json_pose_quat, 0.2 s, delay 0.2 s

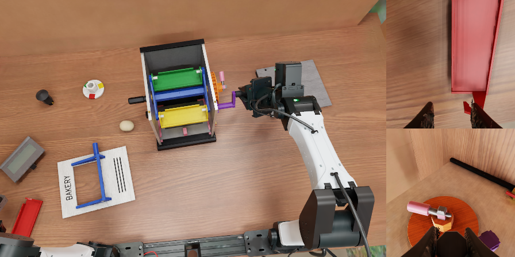R 421 -182 193, 55 46 -70, -77 -5 -63, 18. L 103 559 89, -1 0 -100, -28 -96 1, 31. Camera 54 -9 947, 34 -2 -94, -9 -100 -1
{"right": {"position": [0.421, -0.182, 0.193], "rotation": [0.379, -0.719, 0.577, -0.077], "gripper": 0.018}, "left": {"position": [0.103, 0.559, 0.089], "rotation": [0.003, 0.990, -0.143, -0.004], "gripper": 0.031}}

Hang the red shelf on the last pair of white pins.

{"right": {"position": [0.411, -0.183, 0.203], "rotation": [0.386, -0.719, 0.573, -0.081], "gripper": 0.013}, "left": {"position": [0.104, 0.559, 0.070], "rotation": [0.004, 0.990, -0.144, -0.003], "gripper": 0.032}}
